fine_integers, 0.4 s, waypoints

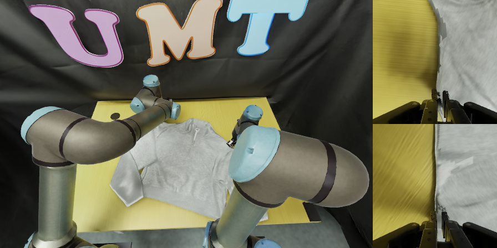R 521 -306 35, 8 7 -99, -60 80 1, 9. L 696 107 49, 0 -4 -100, -100 -7 0, 9. Camera 15 -21 901, 61 -3 -79, -4 -100 1
52068,-30632,3520,-9571,28884,593,929,69639,10675,4888,22803,-21156,424,946

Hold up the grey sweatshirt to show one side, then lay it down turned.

50722,-30593,4879,-9532,28082,893,42,67973,10987,7374,22660,-21033,888,22
